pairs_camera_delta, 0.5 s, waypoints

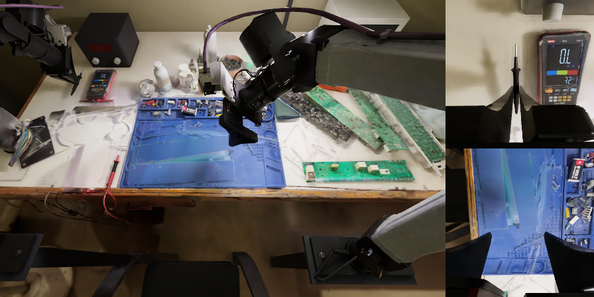R 21 -52 496, -65 37 66, 2 -86 50, 86. L -512 -238 698, -2 1 100, 100 0 2, 9. Camera 524, 0 -50 -87

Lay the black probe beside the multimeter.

R: position x=+0 y=+1 z=+1 rotation rx=+0.1 ry=-0.1 rz=-0.3 grip=+1 | L: position x=+2 y=+12 z=+21 rotation rx=+0.0 ry=+0.8 rz=+0.0 grip=-9
